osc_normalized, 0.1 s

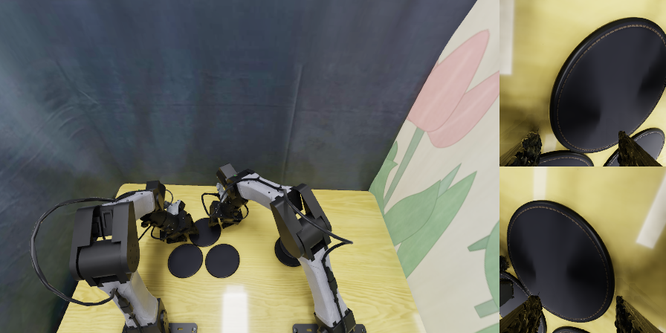R 326 102 34, -13 47 -87, 21 -85 -49, 51. L 292 192 26, 8 -49 -87, 25 -84 49, 52. Camera -116 -5 816, 68 -1 -74, 0 -100 1

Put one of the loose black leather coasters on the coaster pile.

[-0.001, -0.001, -0.002, 0.000, 0.000, 0.000, -0.08, 0.000, 0.000, 0.000, 0.000, 0.000, 0.000, -0.10]
